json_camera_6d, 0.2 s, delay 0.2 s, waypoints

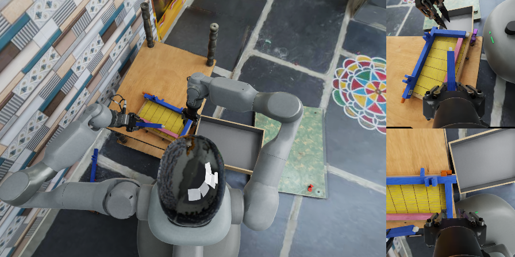R -28 -9 1175, -17 56 81, 89 44 -12, 33. L -251 -19 1175, 41 10 91, -10 99 -6, 22. Camera 1533, 2 -36 -93
{"right": {"position": [-0.028, -0.009, 1.175], "rotation": [0.423, -0.699, 0.577, 0.890, 0.440, -0.118], "gripper": 0.033}, "left": {"position": [-0.251, -0.019, 1.175], "rotation": [0.906, 0.064, -0.419, -0.100, 0.993, -0.063], "gripper": 0.022}}

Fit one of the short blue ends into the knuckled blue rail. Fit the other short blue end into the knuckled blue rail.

{"right": {"position": [-0.022, -0.007, 1.154], "rotation": [0.433, -0.664, 0.610, 0.865, 0.496, -0.074], "gripper": 0.042}, "left": {"position": [-0.241, -0.026, 1.172], "rotation": [0.906, 0.062, -0.419, -0.099, 0.993, -0.066], "gripper": 0.000}}
